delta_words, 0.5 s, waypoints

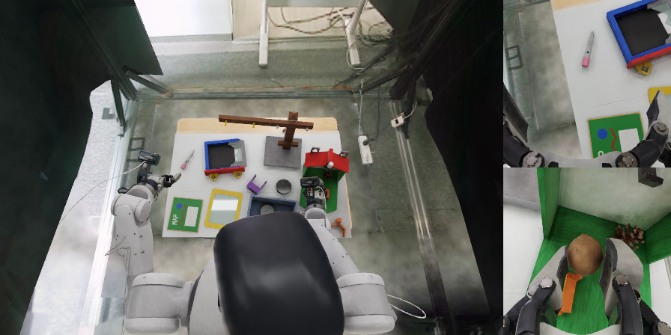R 262 1185 429, 13 39 91, 96 -26 -3, 32. L -341 1028 426, 18 59 79, 97 1 -23, 126. Camera 1239, -1 92 39, 100 1 0

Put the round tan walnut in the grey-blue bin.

R left 130 up 40 near 91 tipnear 10 ccw 21 tipleft 9 close 32
